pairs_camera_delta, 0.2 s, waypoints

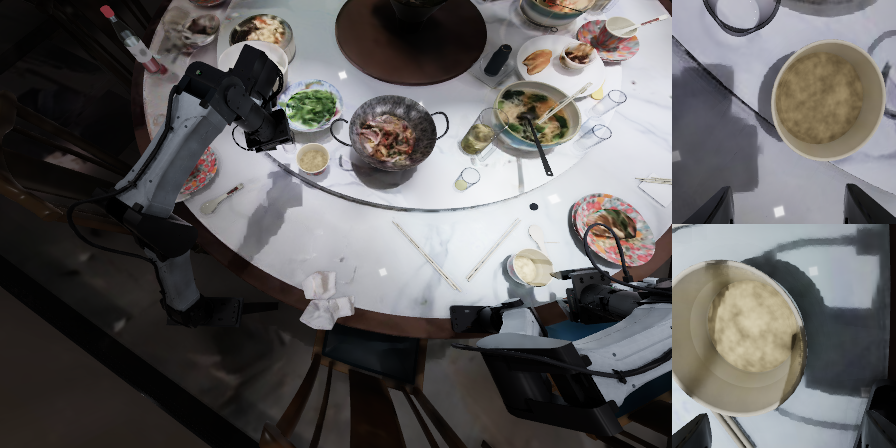R 534 151 559, 13 3 99, 16 99 -5, 62. L -141 -211 608, 20 1 98, 96 -23 -19, 45. Camera 718, -3 -31 -95

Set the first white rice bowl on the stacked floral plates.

R: position x=+0 y=+6 z=+2 rotation rx=-1.6 ry=+0.2 rz=+0.5 grip=+1 | L: position x=+0 y=+0 z=+0 rotation rx=-0.1 ry=-0.1 rz=-0.1 grip=+1
